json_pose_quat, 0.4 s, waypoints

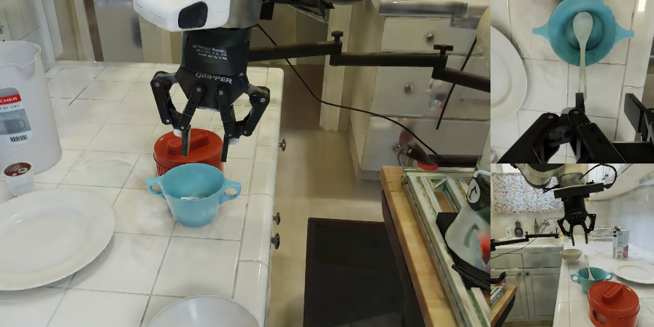R 453 77 160, 14 -2 -99, -99 3 -14, 45. Camera 386 577 465, 3 -84 -55, -100 -3 0
{"arm": {"position": [0.453, 0.077, 0.160], "rotation": [0.044, -0.694, 0.717, -0.053], "gripper": 0.045}}

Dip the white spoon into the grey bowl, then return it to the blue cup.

{"arm": {"position": [0.455, 0.074, 0.160], "rotation": [0.039, -0.694, 0.717, -0.055]}}
